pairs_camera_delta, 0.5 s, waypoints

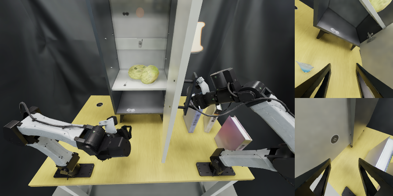R 221 20 575, -54 18 82, 78 -26 57, 67. L -117 168 587, 27 -18 94, 83 -44 -33, 59. Camera 723, 0 -79 -61

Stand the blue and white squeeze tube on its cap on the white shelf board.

R: position x=+77 y=-12 z=+100 rotation rx=-12.9 ry=+29.2 rz=+7.5 grip=+1 | L: position x=-66 y=+104 z=+26 rotation rx=+9.4 ry=-2.9 rz=+27.7 grip=-1
